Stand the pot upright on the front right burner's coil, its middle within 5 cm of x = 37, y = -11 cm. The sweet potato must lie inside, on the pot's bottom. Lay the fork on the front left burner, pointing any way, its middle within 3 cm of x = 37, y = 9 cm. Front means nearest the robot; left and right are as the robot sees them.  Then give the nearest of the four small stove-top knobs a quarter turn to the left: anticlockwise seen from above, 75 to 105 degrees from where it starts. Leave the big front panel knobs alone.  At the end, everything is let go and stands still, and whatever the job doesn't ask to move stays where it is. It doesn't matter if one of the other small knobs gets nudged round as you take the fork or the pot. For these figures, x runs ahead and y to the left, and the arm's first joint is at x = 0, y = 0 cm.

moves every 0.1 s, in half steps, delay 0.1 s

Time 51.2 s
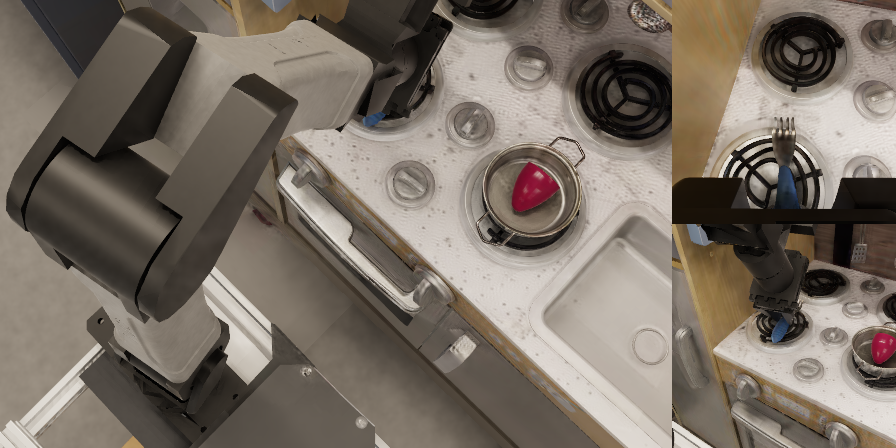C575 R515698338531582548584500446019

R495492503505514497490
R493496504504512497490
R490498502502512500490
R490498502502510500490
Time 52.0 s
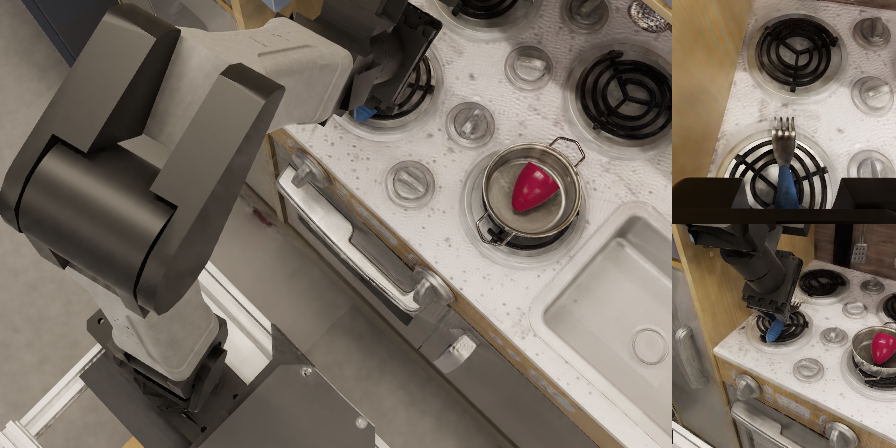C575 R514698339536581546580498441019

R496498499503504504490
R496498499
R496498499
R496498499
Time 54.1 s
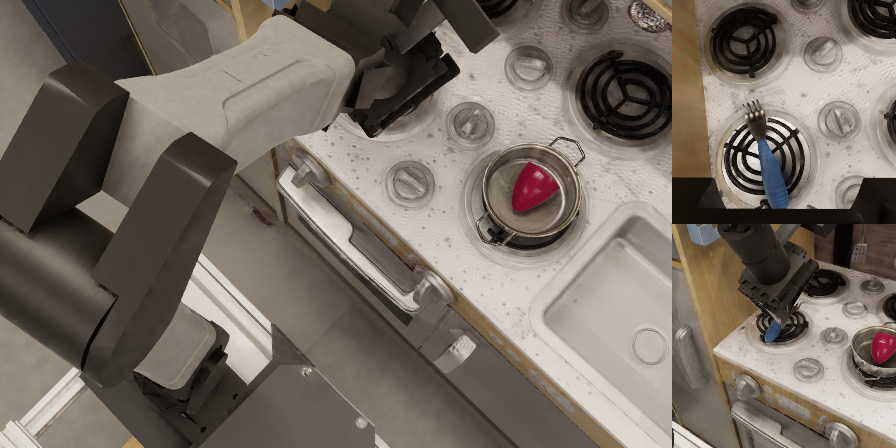C575 R511690330534588533551512415036

R525502481498554519500
R524502479498554519500
R524502479498554519500
R524502479498554519500
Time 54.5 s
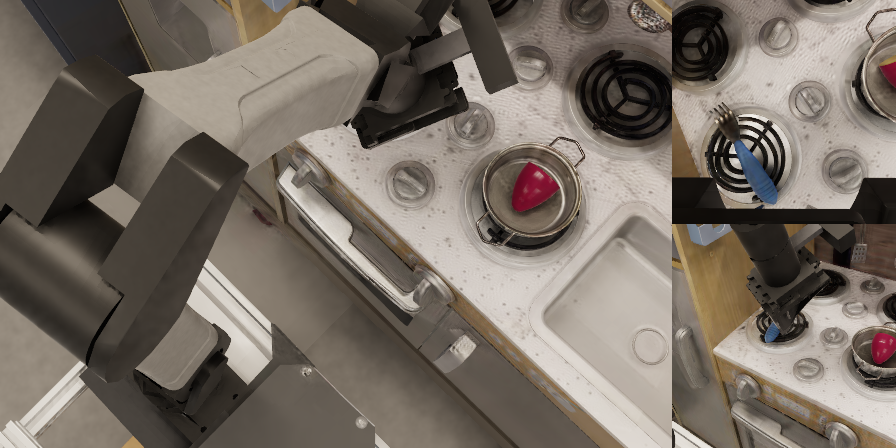C575 R512690325530593522526514405036

R522504477498552519500
R522504477498552519500
R520504478498552521500
R520504480498550521500
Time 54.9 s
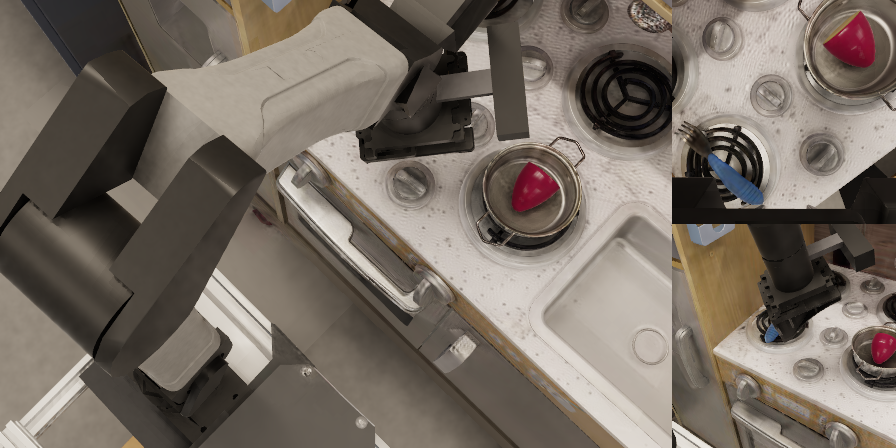C575 R513690320525596512500512401036

R518504480500550520500
R517504480500550520500
R515502481500550522500
R515504483500548520500
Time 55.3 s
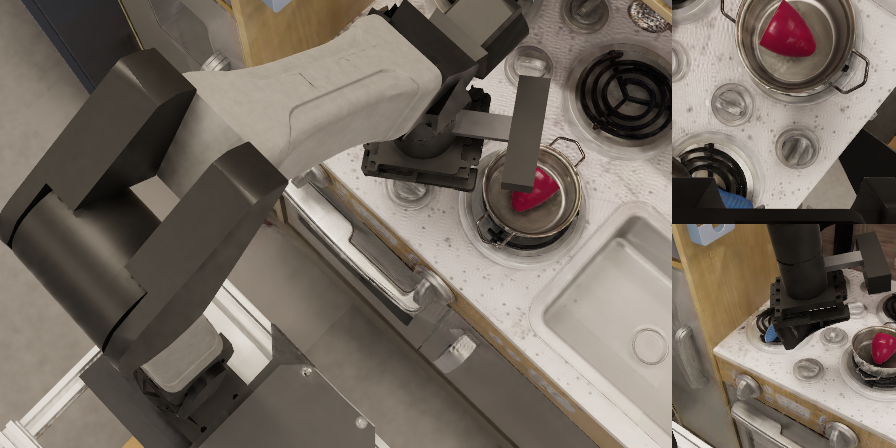C575 R513690315516599505474509404036

R516504487500542518500
R514504489499536516500
R515504491499532515500
R514504489501532514500
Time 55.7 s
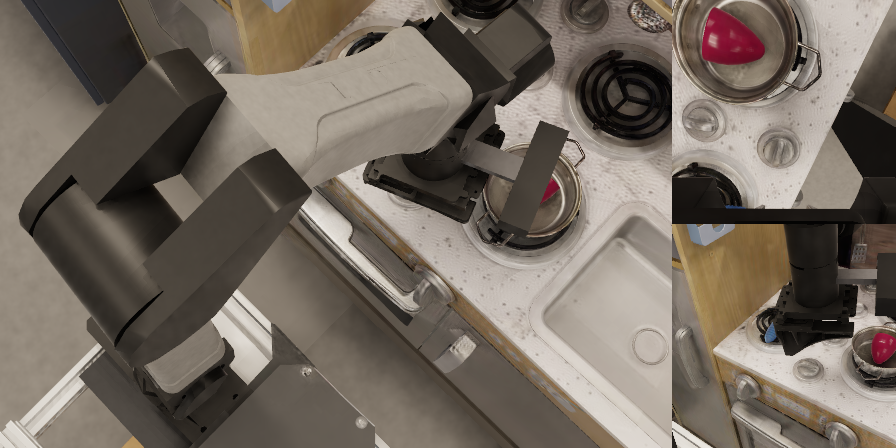C575 R514689313508600501456504410036

R514504487499532515500
R513504491500526512500
R512504498499516506500
R511504502501510504500
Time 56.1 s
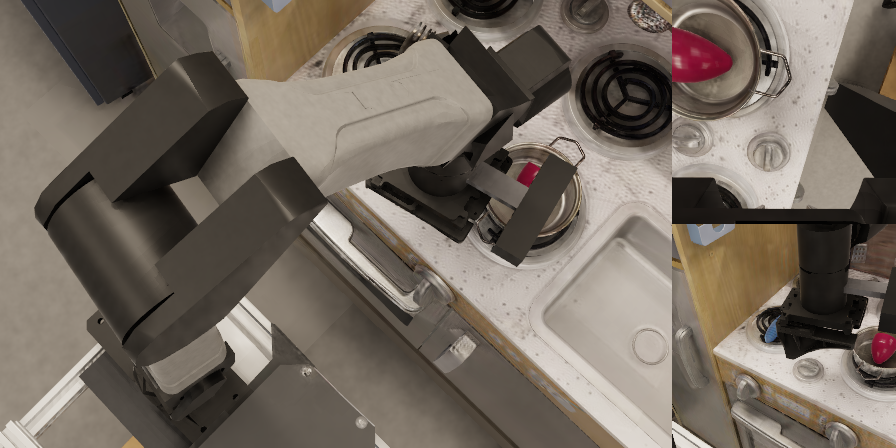C575 R514689311503600501445502417036

R513504502500506502500
R510504500
R510504498
R508504498
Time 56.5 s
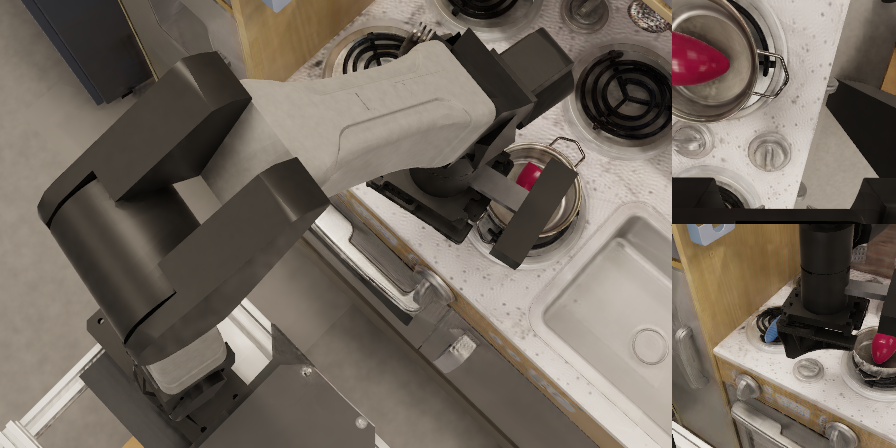C575 R515690311502600501443502418036

R506502501
hold
hold
hold
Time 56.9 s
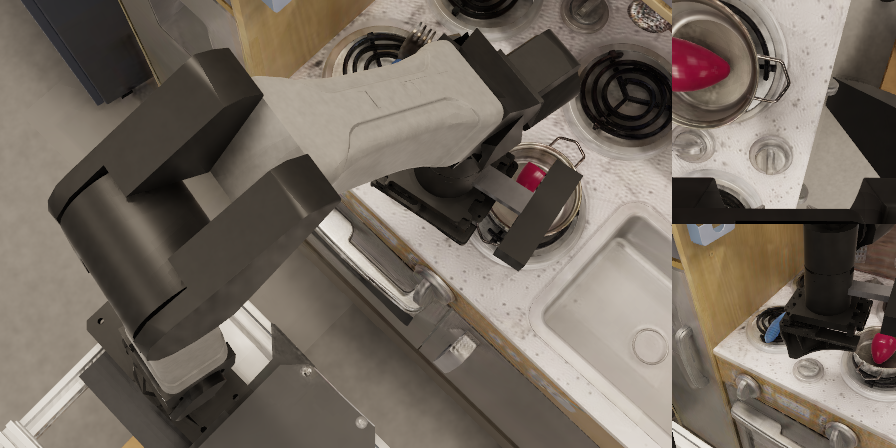C575 R515690311502600501443501418036

hold
R507520507498504502500
R515536513498506502500
R518544517498508502500
R516536517500506500500
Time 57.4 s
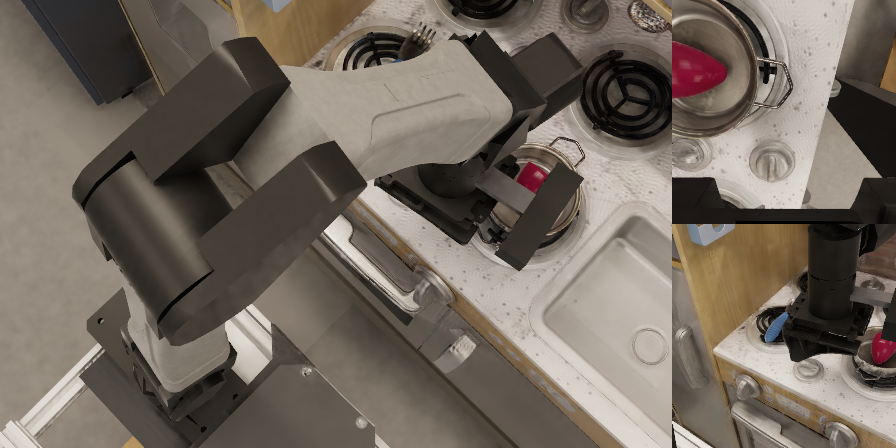C575 R517695312499600499441498419036

R513528516
R511524512502502498500
R508520511
R506520509
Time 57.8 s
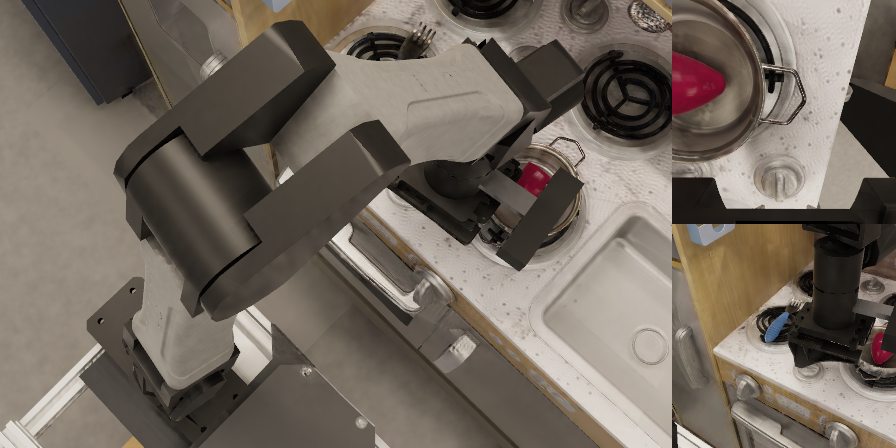C575 R518699313499600499439498421036

R506518509500498500500
R504518509
R504518509
R504512509
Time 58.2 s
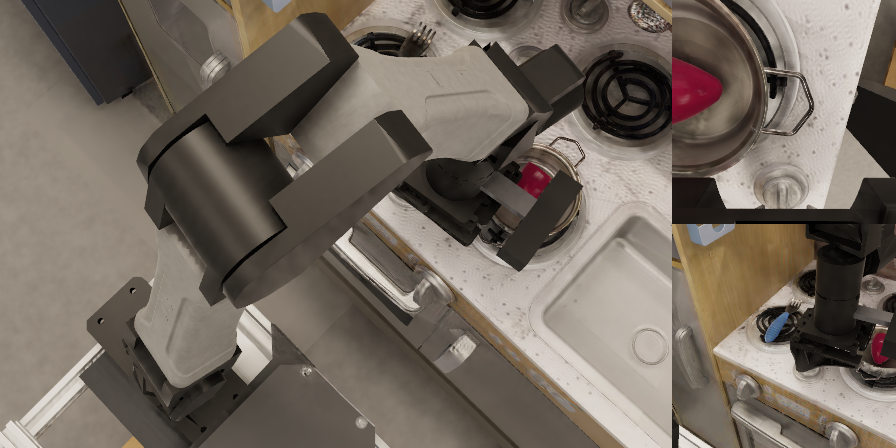C575 R519702314498600498439497421036

R504506507
R503502505
R503502505
R504502507
R502502508
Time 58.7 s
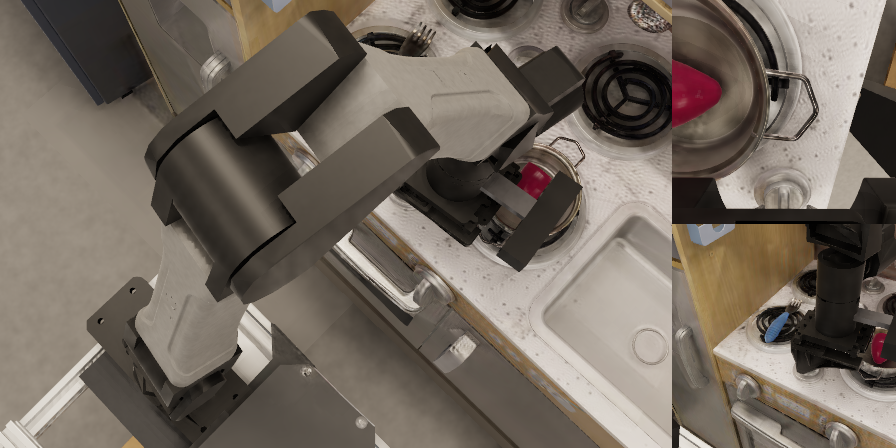C575 R519703314498600498439497421036

R501502504
hold
hold
hold
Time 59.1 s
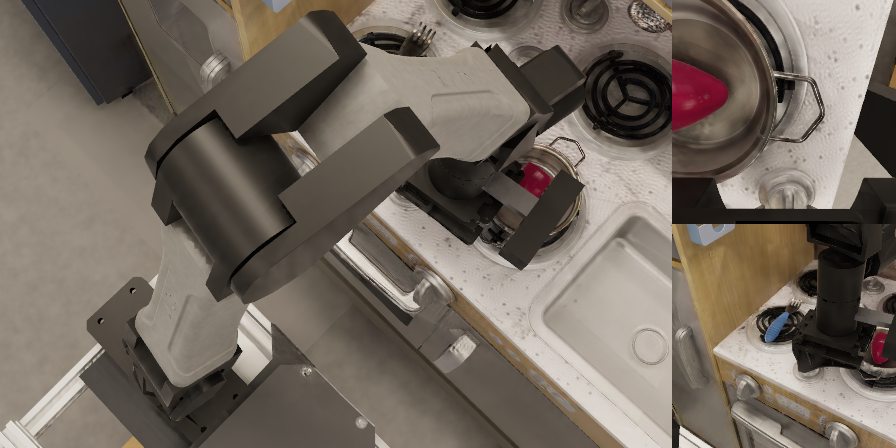C575 R520703314499600499439498421036

hold
R498500500500500500464
R498500500500500500464
R498500498500500500479
R500500502502500500492
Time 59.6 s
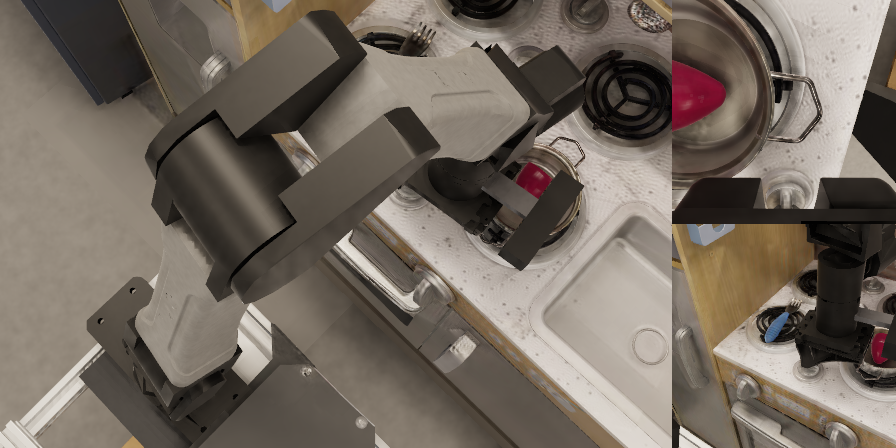C575 R519703314498600498439497421008

R498500502500500500493
R498500502500500500493
R500500502502470500493
R500500502502440500492
R500500502500400500493
R500500502500374500493
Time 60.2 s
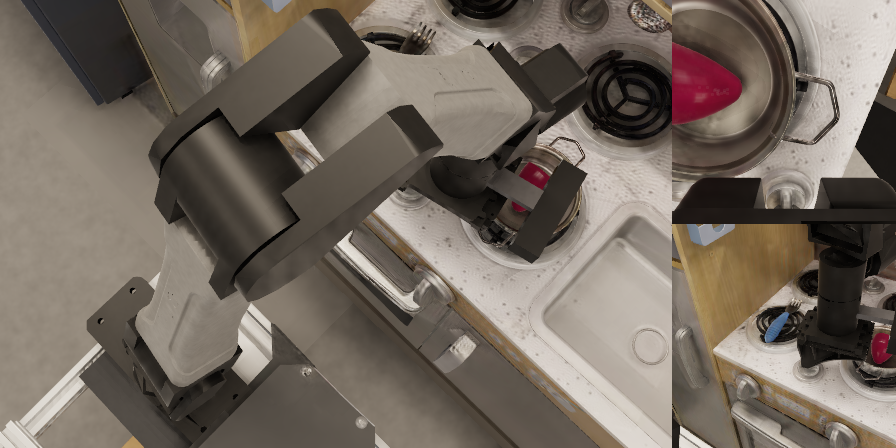C575 R519703314498600498457498410008

R500500502500358500493
R501500504502350500493
R501500504502348500493
R501500506502346502493
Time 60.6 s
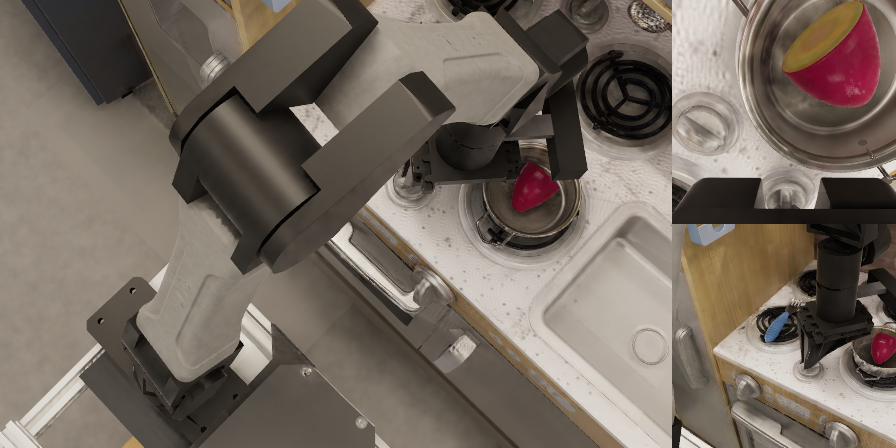C575 R520703313499600497525497403008

R503500505502368502493
R504500507503390504493
R502500508503428504493
R502500508503456504493
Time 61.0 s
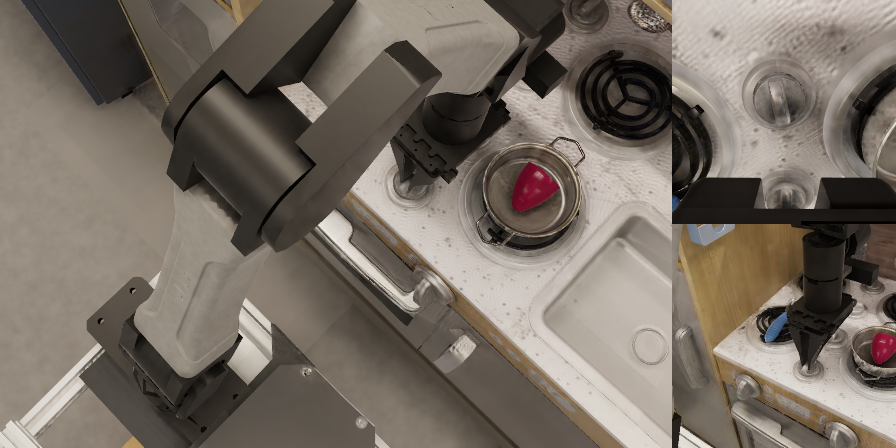C575 R520703313500600497573498432008

R500500510503476504493
R500500510503486504493
R500500510502490502525
R500500510502492502525
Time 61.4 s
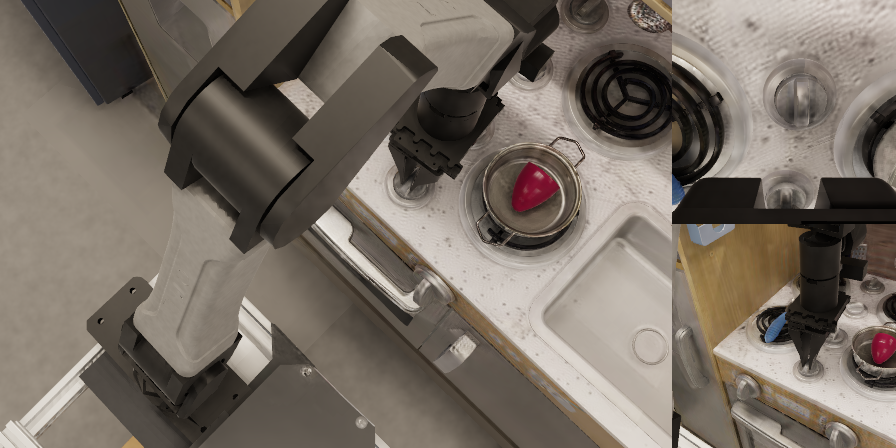C575 R520703313499600497578499438010

R500500510502494502521
hold
R501498494
R500498492
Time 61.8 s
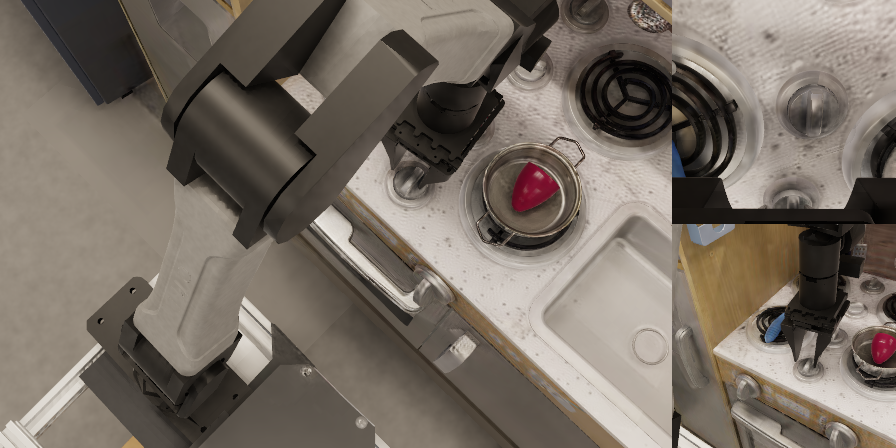C575 R520703315498600499580501440032

R500498492
R500498492
R501498494
R501498494
R501500496
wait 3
R497456495
R494410491
R497388495515510485509
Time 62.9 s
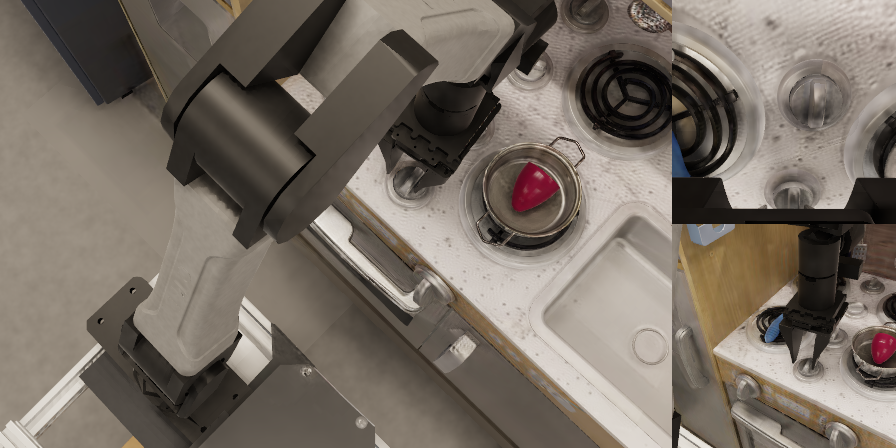C575 R517699311492599493580502440032

R509382506534516467509
R492386491538522466514
R472402473533528473508
R475444476522522486505
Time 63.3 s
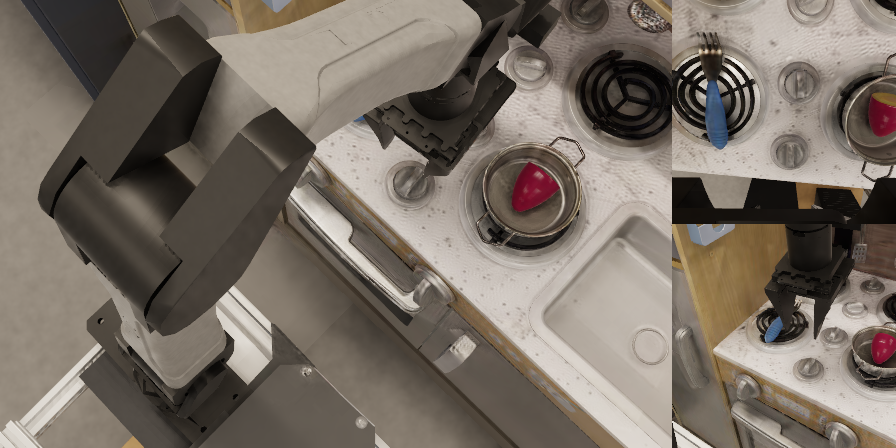C575 R517679311511599512577499436051

R486478489511516494500
R488504492504510501500
R488512492501508504500
R491508494501506504500
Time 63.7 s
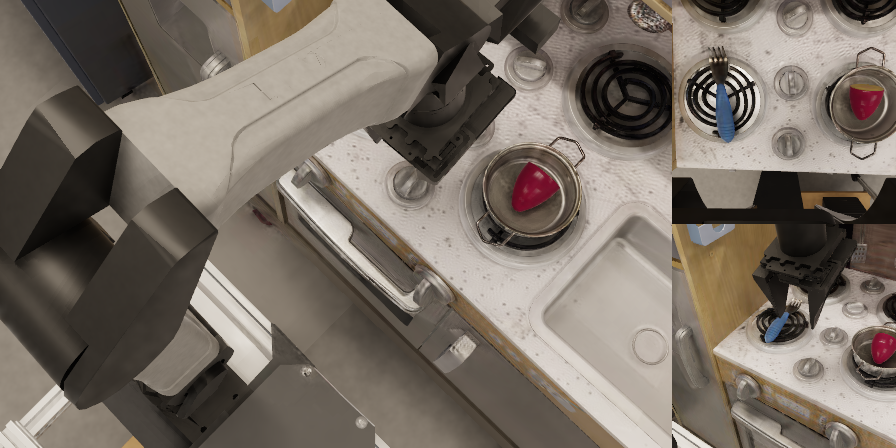C575 R516676310515598516574499432050

R493506495502506502500
R495504495
R497502496
hold
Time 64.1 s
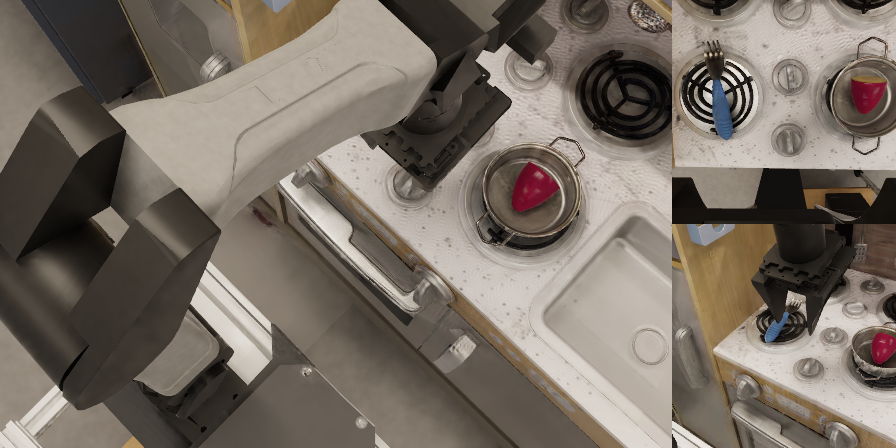C575 R515677309515598515572500430050

R500496502
hold
hold
hold
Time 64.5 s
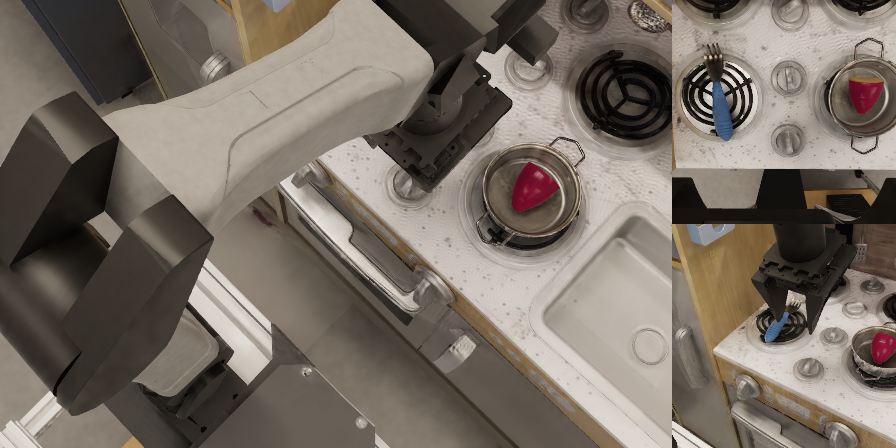C575 R515676309515598516572500430050

hold
hold
hold
hold
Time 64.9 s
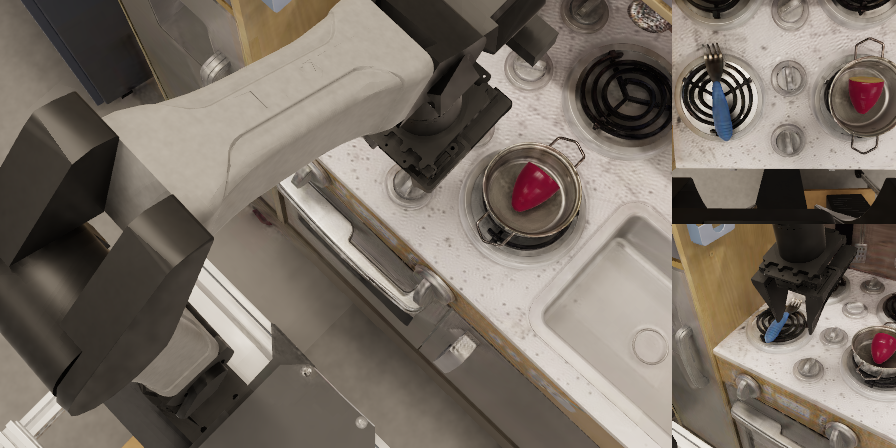C575 R515677309515598516572500430050

hold
hold
hold
hold
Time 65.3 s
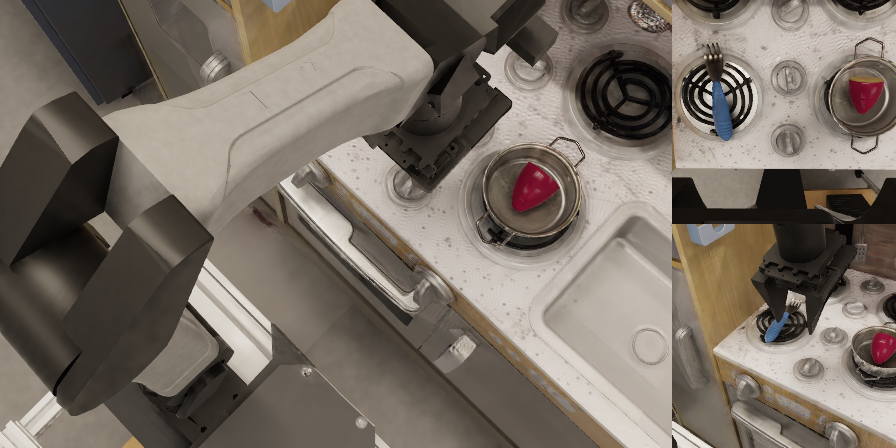C575 R515677309515598516572500430050

hold
hold
hold
hold
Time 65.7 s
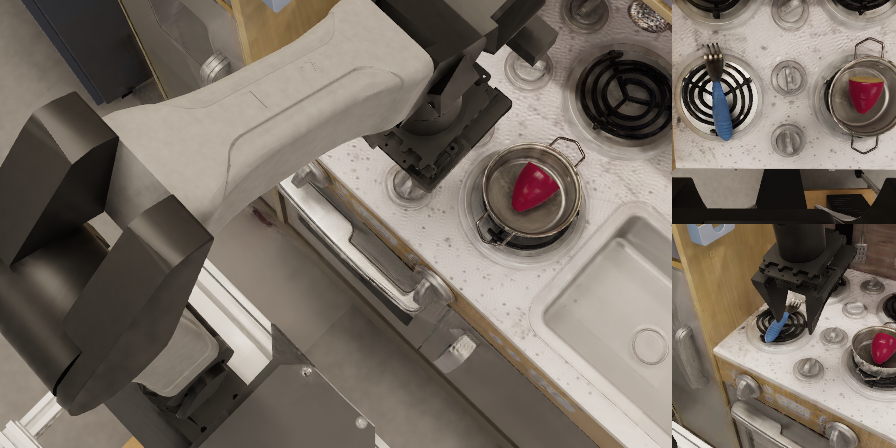C575 R515677309515598516572500430050

done
